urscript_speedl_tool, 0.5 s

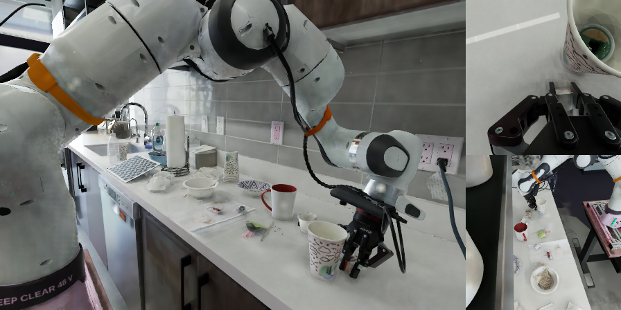R 291 380 514, -37 91 -19, -43 1 90, 27. Camera 396, 1 21 98, 100 -3 0

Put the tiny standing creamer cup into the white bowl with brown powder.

speedl(in_tool([0.000, 0.000, -0.001, 0.00, 0.00, 0.01]), a=5)
rq_move(178)
